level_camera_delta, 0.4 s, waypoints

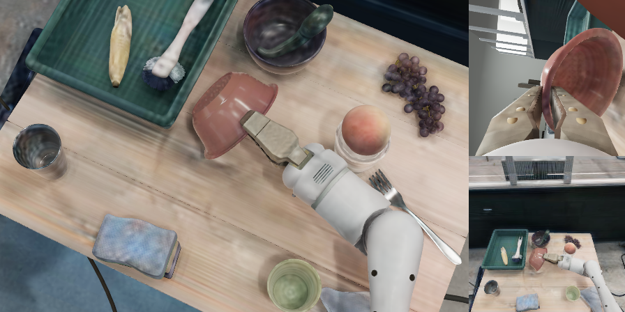R 22 950 374, -74 2 67, 11 99 9, 6. Camera 1101, 0 95 32, 100 0 0

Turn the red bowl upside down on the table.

R505517500494494518494
